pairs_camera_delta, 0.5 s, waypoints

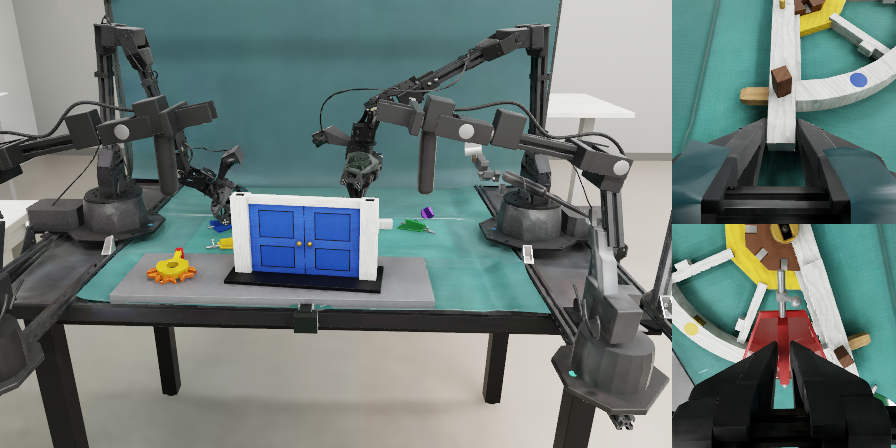R 49 -47 1225, -14 90 42, 36 -35 86, 6. L -177 -6 1294, 83 53 20, -1 37 -93, 19. Camera 477, 0 -93 -36

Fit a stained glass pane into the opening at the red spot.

R: position x=-16 y=+19 z=+12 rotation rx=+0.2 ry=+0.4 rz=+2.6 grip=-6 | L: position x=+0 y=+0 z=+0 rotation rx=+0.1 ry=+0.4 rz=-0.2 grip=-7
